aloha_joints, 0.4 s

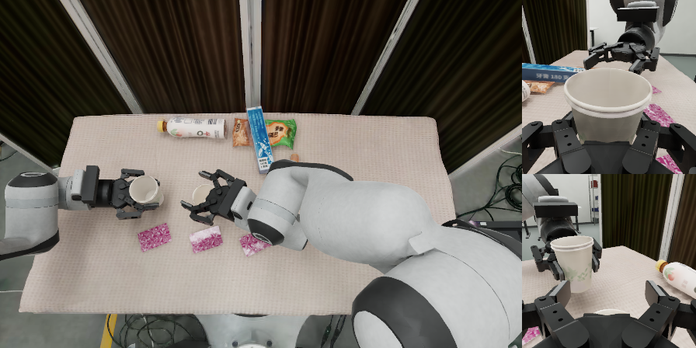R joints 3 34 28 -126 134 129 141, 498 194 118, 38 91 -19, 92 -39 0, 85. L joints 49 38 -17 -118 -54 98 108, 483 300 95, 13 -97 -22, -99 -13 0, 55. Camera 214 4 914, 39 1 -92, 6 -100 1
[0.858, 0.665, -0.295, -2.058, -0.950, 1.717, 1.882, 0.65, 0.059, 0.588, 0.490, -2.192, 2.347, 2.244, 2.456, 1.00]

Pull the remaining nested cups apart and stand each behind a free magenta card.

[0.858, 0.665, -0.295, -2.058, -0.950, 1.717, 1.882, 0.65, 0.132, 0.526, 0.547, -2.186, 2.475, 2.333, 2.441, 1.00]
